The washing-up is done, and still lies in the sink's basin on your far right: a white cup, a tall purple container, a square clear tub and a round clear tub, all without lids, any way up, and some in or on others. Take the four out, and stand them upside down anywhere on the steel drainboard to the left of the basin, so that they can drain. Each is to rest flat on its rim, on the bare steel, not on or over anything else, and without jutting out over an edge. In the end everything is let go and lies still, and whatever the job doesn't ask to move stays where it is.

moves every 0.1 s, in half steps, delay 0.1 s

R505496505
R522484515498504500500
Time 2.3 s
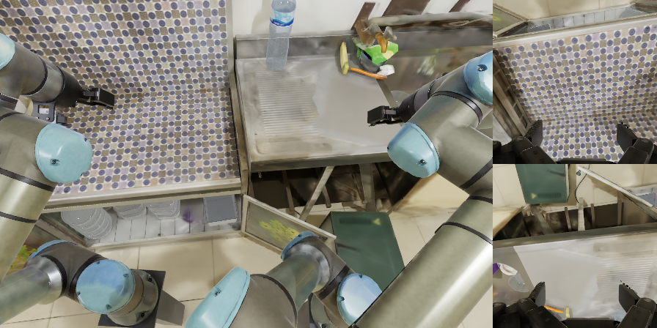C557 R587632367504587549400503504087 L405632378501586550400500504088

R548468535498506502500
R575456555495510503500
R599450574495512503500
R622452592494516503500
R640458609494518503500
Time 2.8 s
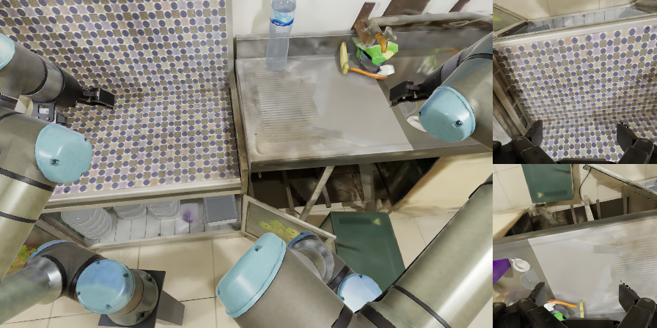C557 R602623378506588547401502511087 L405632378501586550400500504088

R659470621491520505500
R669486633491520505500
R676508640491522505500
R676532642494522503500
R674552640494522503500
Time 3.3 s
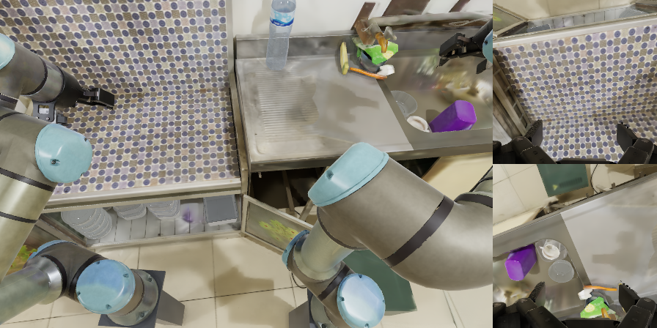C557 R640619407511591540404500527087 L405632378501586550400500504088

R665572634494520503500
R650584624494518503500
R632592609494518503500
R610590592494516501500
R589584573496512501500
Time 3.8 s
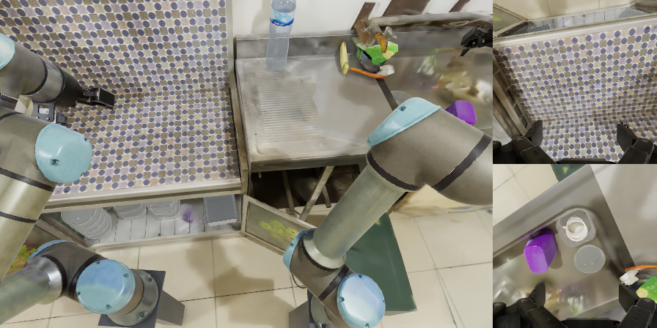C557 R675636436514593533409499541087 L405632378501586550400500504088

R563568553498508500500
R538542532
R518518513
R503504505
hold
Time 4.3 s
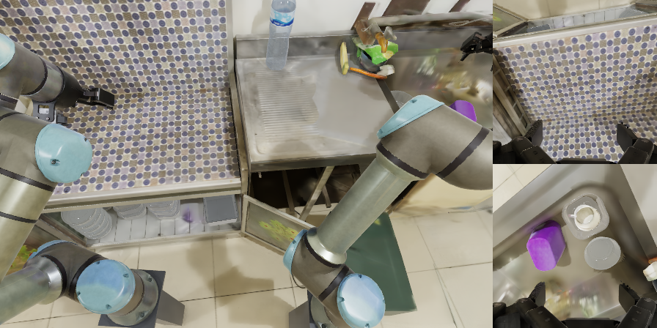C557 R686647445516594531411500546087 L405632378501586550400500504088

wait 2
L510496512500500498500
L541484540505500493500
L591468584510500483500
L644456621514500476500
L697450647515500468500
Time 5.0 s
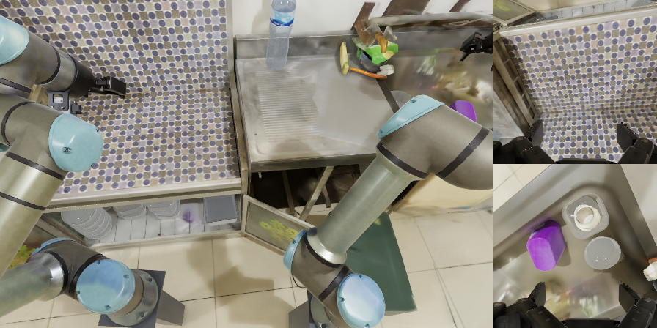C557 R686647445516594531411500546087 L419627391509583555400508504088

L749450654514500460500
L796456647513502453500
L702476587506502469500
L722486570505504466500
L769490558502504458500
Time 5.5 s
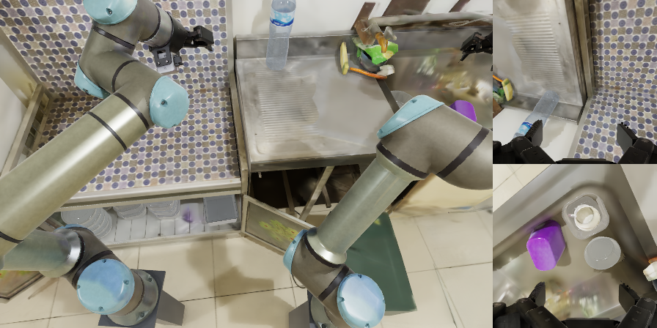C557 R686647445516594531411500546087 L468619417530573561406534506088

L739496550501504464500
L735506523499506464500
L764514501496508459500
L731514494495508465500
L706520474492508469500
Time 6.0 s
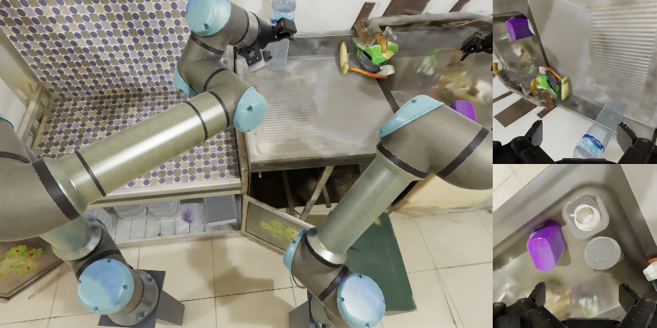C557 R686647445516594531411500546087 L533620424557559558424564510088

L708526459492508469500
L755540439487512462500
L686534443490508472500
L613522459492506483500
L549510481497502494500
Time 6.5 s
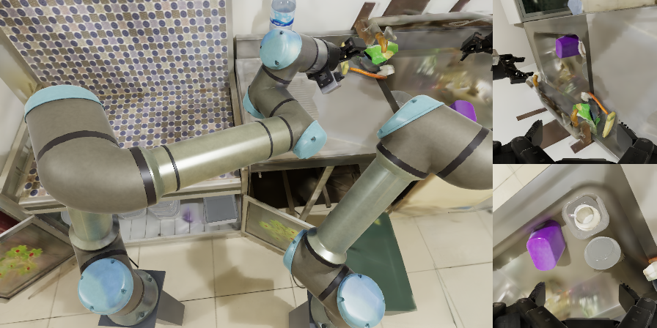C557 R686647445516594531411500546087 L572626415571549550439579509088

L513500496
hold
hold
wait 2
R508532517499504504500
R524618558504510515500
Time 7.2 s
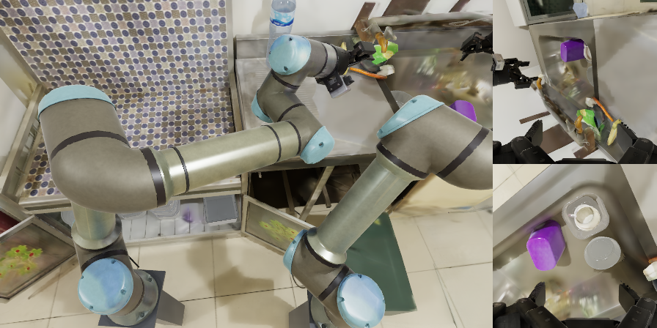C557 R687648445516594531411500546087 L576627413572548550441580509088

R536728604508518529500
R533814624511524538500
R519720579506518527500
R505720565505518525500
R494716556505518525500
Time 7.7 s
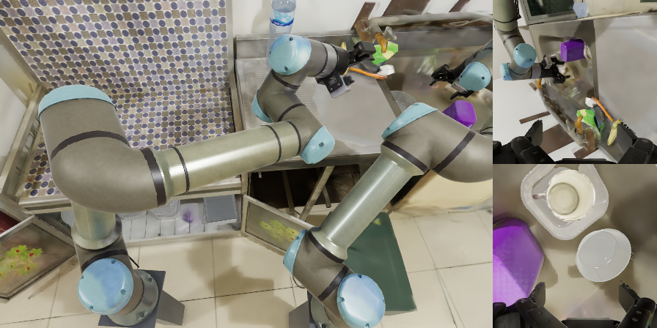C557 R693697465501594535421479558087 L576627413572548550441580509088

R491722551504516527500
R493600521502508512500
R499524504
hold
hold
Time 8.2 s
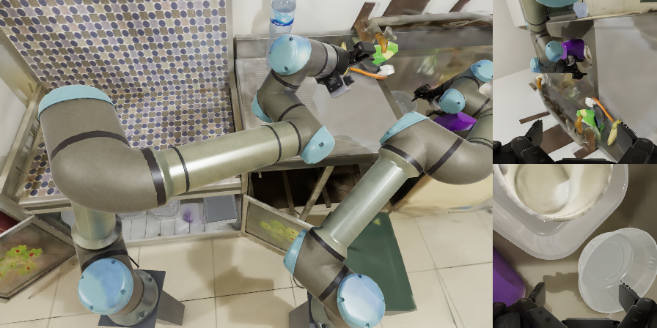C557 R691726472493593537428470563087 L576627413572548550441580509088

hold
R497508504500500502460
R495520509500500502460
R494530513500500502460
R493522509500500500464
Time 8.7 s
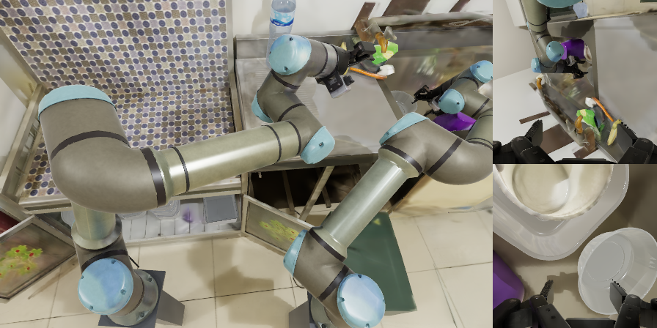C557 R691728473492593537429469563062 L576627413572548550441580509088

R495520507500500500480
R495524507500500500488
R497532510
R495534509
R494534511
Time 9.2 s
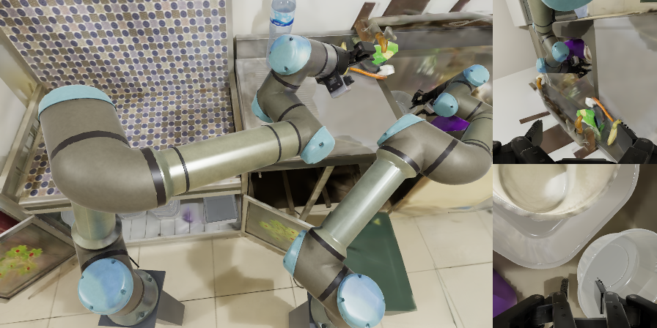C557 R690734475492593537429469563034 L576627413572548550441580509088

R494532511
R497522508
R500510502
R500502500500500500466
R500502500500500500466
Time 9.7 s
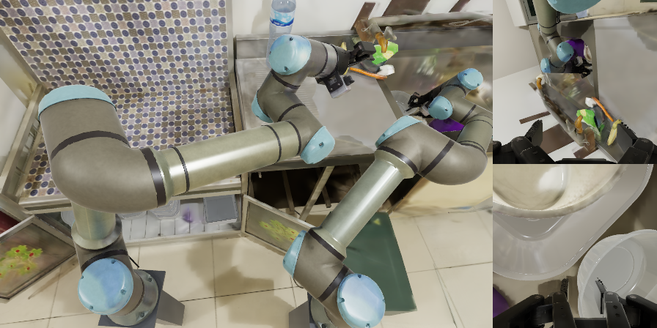C557 R689738476492593537429469563033 L576627413572548550441580509088

R500502500500500500468
R500500500500500500483
hold
R500502500
R507464495
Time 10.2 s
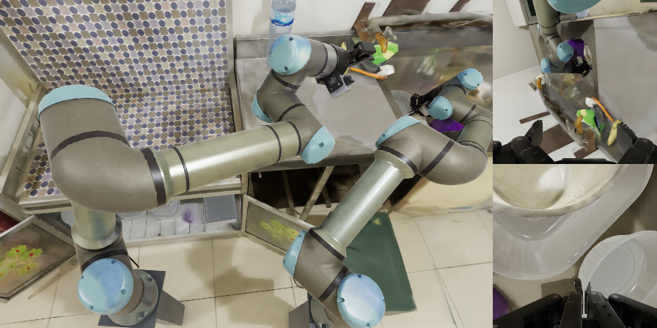C557 R689738476492593537429469563004 L576627413572548550441580509088

R514426490
R529386478506500497496
R540374473511500493497
R545370466513500492497
R545372468513500492497
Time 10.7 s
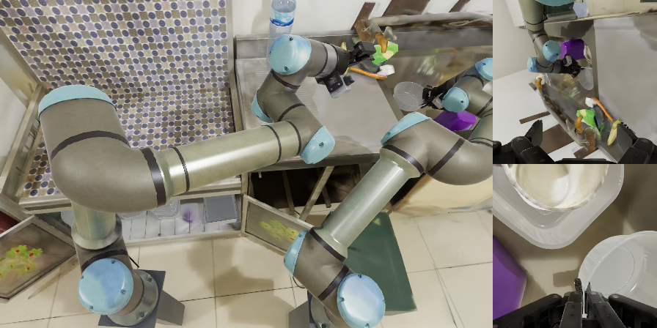C557 R695716472495591541428468561004 L576627413572548550441580509088

R545374466515500492497
R545374468515500492497
R543372468513500492497
R543372468513500492497
R527416480509500493497
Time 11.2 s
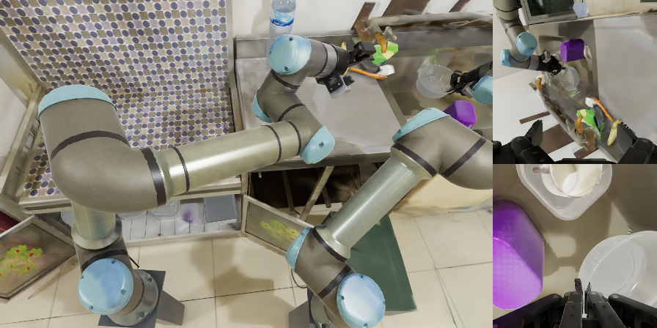C557 R704692465499587550426466558004 L576627413572548550441580509088

R514460490505500497497
R500494498
R500494500
R500494500
R500492500
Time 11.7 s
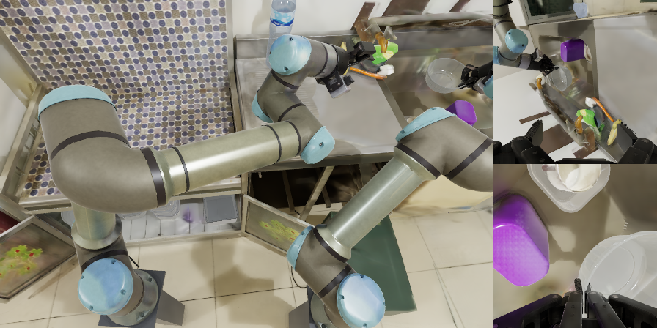C557 R707684463501585552425466557004 L576627413572548550441580509088

hold
hold
hold
hold
R487494494499498504497
R444478480498494512497
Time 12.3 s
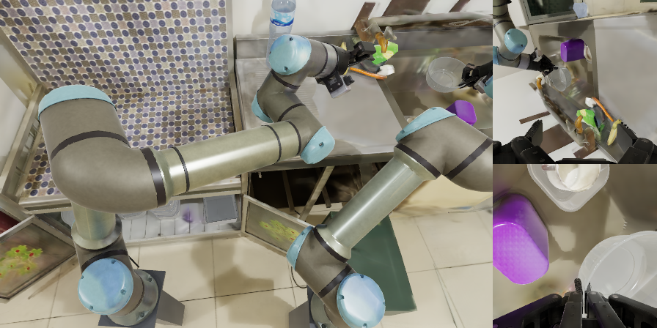C557 R706684463501585552425466557004 L576627413572548550441580509088

R385452458496490526497
R326426431495486538497
R276408410493486548497
R243398389492486553497
R227394375494488558497
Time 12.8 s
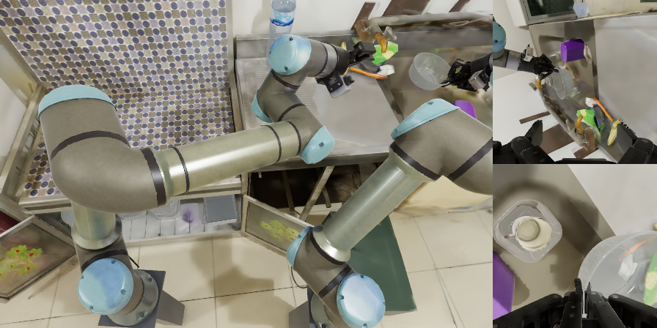C557 R672670449474584548432449553004 L576627413572548550441580509088

R326432419497492538497
R332438418497494536497
R319440410497496538497
R276426386496498546497
R328444413497500536497
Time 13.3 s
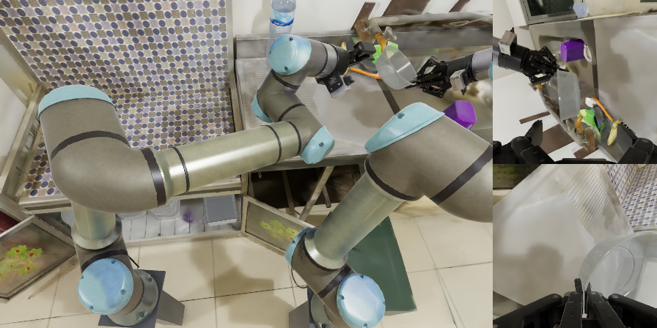C557 R618650423441568542454428551004 L576627413572548550441580509088

R395468445499500522497
R455486477501500510497
R491498495
hold
hold
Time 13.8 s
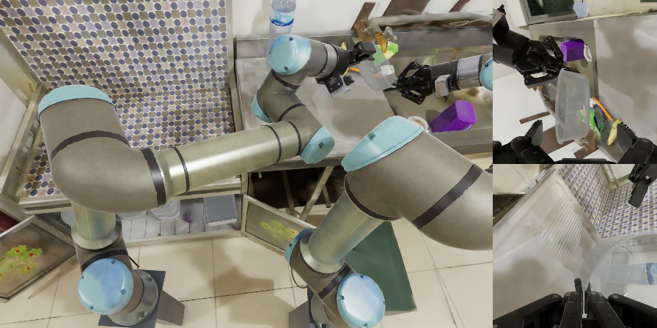C557 R605646416434562542461424552004 L576627413572548550441580509088

hold
L528516518
L577546553499498504500
L596560566
L560542545
L516516514
hold
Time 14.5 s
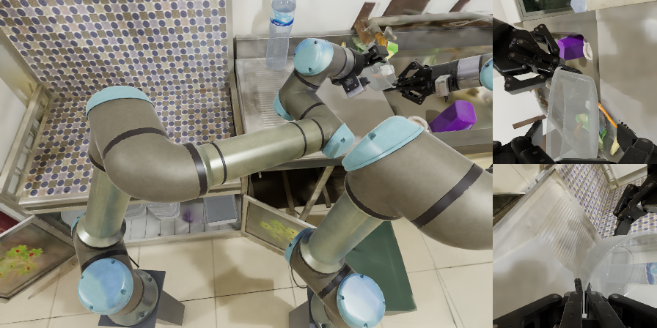C557 R605646416434562542461424552004 L589635422571549550439579508088

hold
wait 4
L500498500500500502460
L500498500500500502460
L500498500500500500460
L500498500500500500460
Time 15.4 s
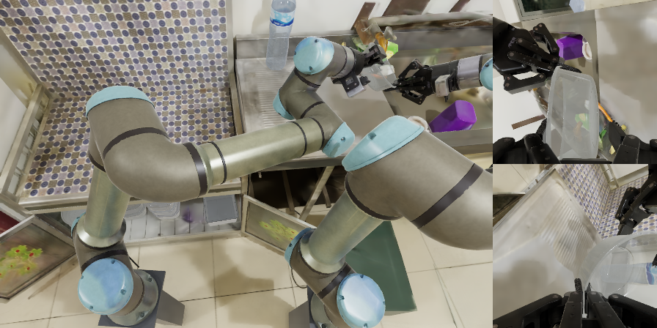C557 R605646416434562542461424552004 L589635422571550550439579508065

L500500500500500500460
L498502500498500500460
L498502500500500500460
L500502500500500500460
hold
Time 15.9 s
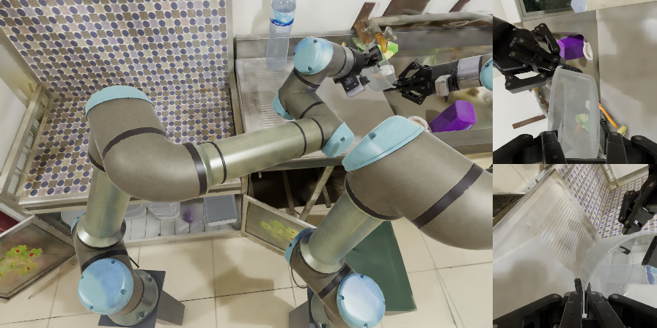C557 R605647416434562542461424552004 L589635422571550550439579508046

hold
R500500500500500500531
R500498500500500500531
R500500500500500500530
R500500500500500500518
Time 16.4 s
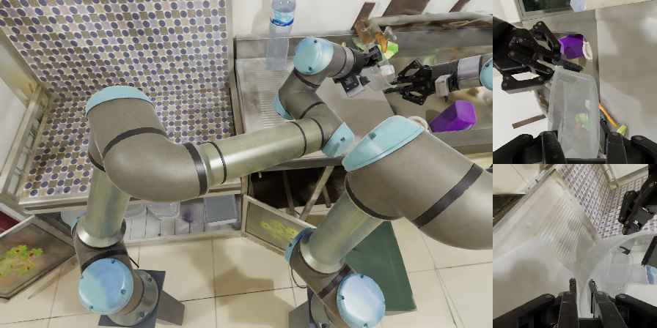C557 R605646416434562542461424552028 L589635422571550550439579508046

R531472480500500500505
R562442460
R593418459
R595420469
R562452487
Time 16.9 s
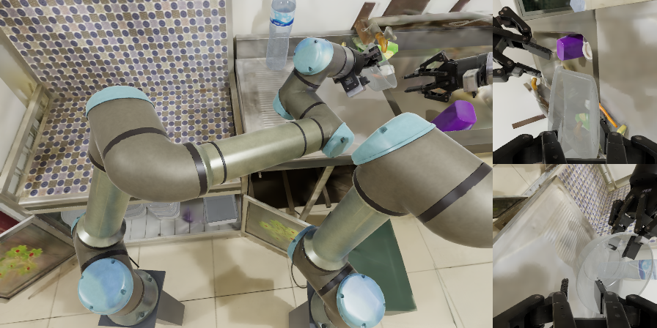C557 R619634409434562542461424552034 L589635422571550550439579508046

R527482494
hold
hold
hold
R500502500498490488500 L500500500531522523490
R500502500497480477500 L500500500562544545490
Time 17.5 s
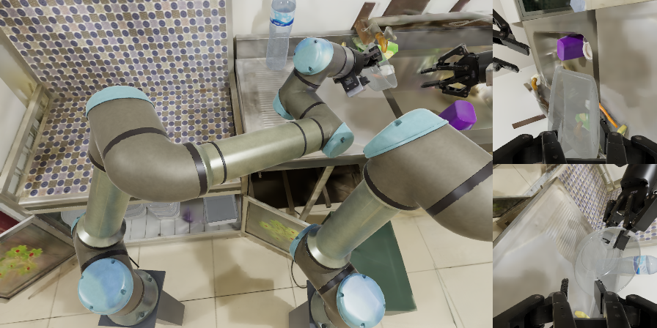C557 R622631409434563542460424552034 L589635422571550550438578510046

R500502500496472469500 L498500500584560560490
R500504498496472471500 L498500500585560558490
R500504498496472469500 L498500502583558558490
R502502500496474469500 L498500502585558558490
R502502500496474469500 L498500502584558560490
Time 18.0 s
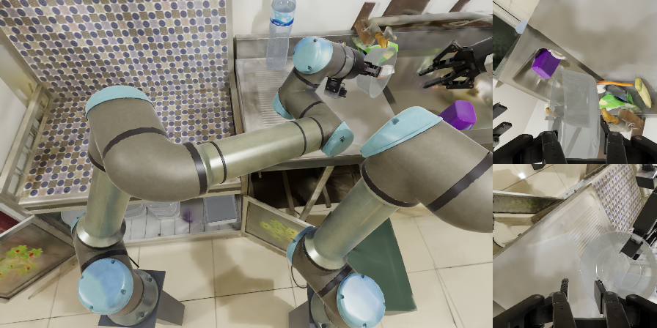C557 R623632408445580526432440542034 L589635422571550550438511578046

R502502500496474471500 L498500502584558560490
R500502498496472471500 L498500502582558560490
R500500500496472471500 L498500500583558558490
R502502500496472469500 L498498500585560558490
R502502500496474469500 L498500502585560558490
